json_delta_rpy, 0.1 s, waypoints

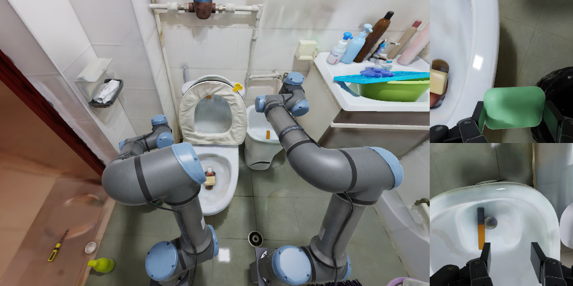R 717 -281 617, 17 4 -98, 15 99 7, 44. L 474 301 457, -26 -8 -96, -34 94 2, 63. Camera -65 45 1371, 62 1 -79, 3 -100 1

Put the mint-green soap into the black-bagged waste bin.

{"right": {"position": {"x": -35.9, "y": 25.8, "z": 3.5}, "rotation": {"roll": -0.5, "pitch": -0.1, "yaw": -0.2}}, "left": {"position": {"x": 2.0, "y": 45.3, "z": -9.1}, "rotation": {"roll": -0.1, "pitch": 0.0, "yaw": -0.8}, "grip": 0.27}}
